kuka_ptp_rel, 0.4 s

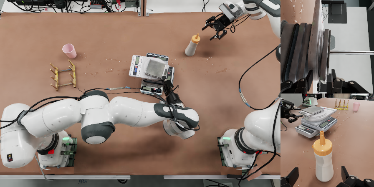R joints -31 66 44 -61 11 89 -117, 660 -397 152, -37 76 -53, 90 44 0, 84. L joints -75 69 -17 -65 96 72 136, 347 -108 137, 95 33 0, 1 0 100, 39. Camera -90 33 1036, 36 0 -93, 0 -100 0

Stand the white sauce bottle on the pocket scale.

R: PTP_REL {A1 -0.27, A2 -1.36, A3 0.48, A4 -7.41, A5 0.59, A6 6.23, A7 -0.62}
R: GRIP(84.3)
L: PTP_REL {A1 -2.79, A2 2.35, A3 -0.70, A4 4.04, A5 -0.43, A6 -2.18, A7 1.30}
L: GRIP(39.7)
